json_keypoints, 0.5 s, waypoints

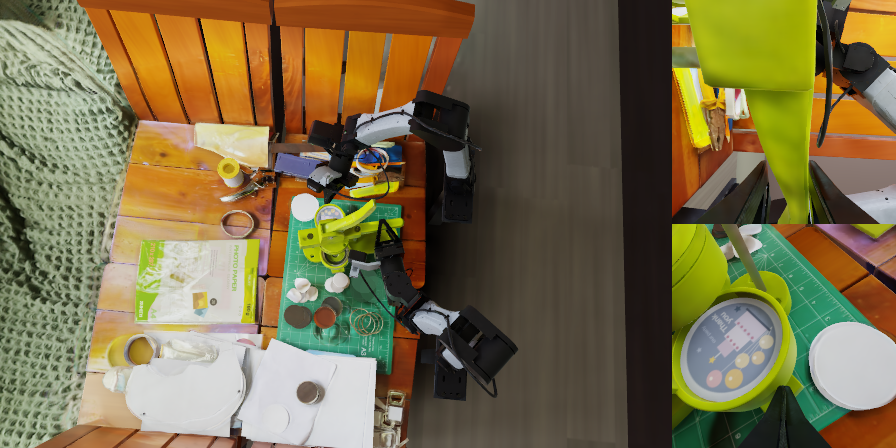R 351 -144 56, 23 75 -62, 87 -45 -22, 0. L 209 -64 151, 27 -96 -10, 6 -9 99, 24. Camera 298 251 1531, 2 -22 -98, -100 -9 0
{"right": {"points": [322.7, -233.3, 130.8, 342.3, -139.3, 58.1, 359.6, -148.4, 53.8]}, "left": {"points": [176.1, 50.5, 162.9, 210.3, -66.2, 173.2, 207.6, -62.4, 129.0]}}

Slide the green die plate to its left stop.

{"right": {"points": [322.0, -195.6, 130.3, 329.9, -99.4, 58.3, 348.1, -106.4, 53.8]}, "left": {"points": [175.7, 50.7, 155.1, 209.9, -65.9, 156.4, 206.0, -61.1, 118.5]}}
